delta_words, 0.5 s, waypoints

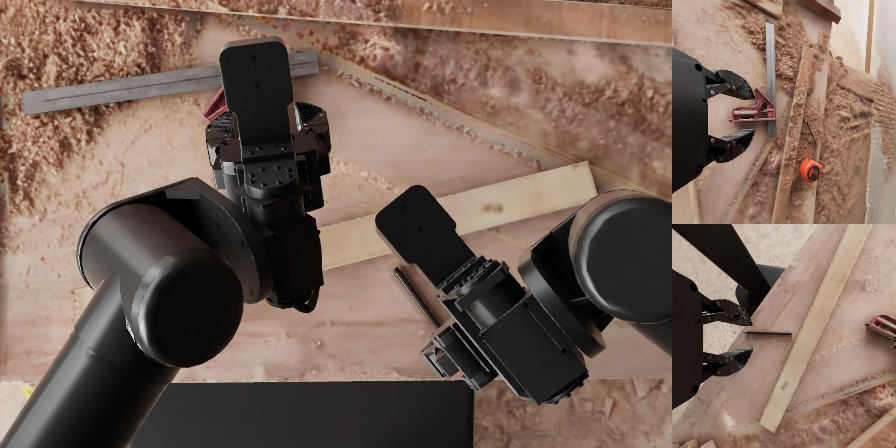R 157 787 -66, 4 100 -8, 78 2 63, 44. L -34 795 138, -7 86 50, 99 0 15, 58. Camera 860, 4 100 5, 100 -4 0

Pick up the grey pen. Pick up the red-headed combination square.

R left 10 down 15 near 4 tipnear 3 cw 3 tipright 3 close 3 L left 1 tipaway 0 close 1
